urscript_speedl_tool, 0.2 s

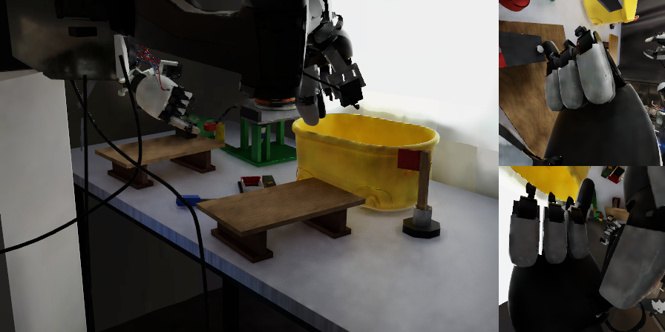R 115 226 999, -32 94 14, -38 1 -92, 40, tips 33 107 75, 35 42 81, 22 77 10, 38 76 -3, 52 74 -17. L -151 342 1417, 33 90 29, 57 6 -82, 70, tips 29 -116 77, 31 -21 80, 21 -71 12, 36 -70 -1, 51 -70 -13. Camera 438, 0 30 95, 100 0 0

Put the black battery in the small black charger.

speedl(in_tool([0.000, 0.000, 0.000, 0.00, 0.00, 0.00]), a=5) # right
rq_move(133) # right
set_thumb([0.000, 0.000, 0.000]) # right
set_index([0.000, 0.000, 0.000]) # right
set_middle([0.000, 0.000, 0.000]) # right
set_ring([0.000, 0.000, 0.000]) # right
set_little([0.000, 0.000, 0.000]) # right
speedl(in_tool([-0.004, 0.000, 0.003, 0.00, 0.00, 0.00]), a=5) # left
rq_move(48) # left
set_thumb([0.000, 0.000, 0.000]) # left
set_index([0.000, 0.000, 0.000]) # left
set_middle([0.000, 0.000, 0.000]) # left
set_ring([0.000, 0.000, 0.000]) # left
set_little([0.000, 0.000, 0.000]) # left
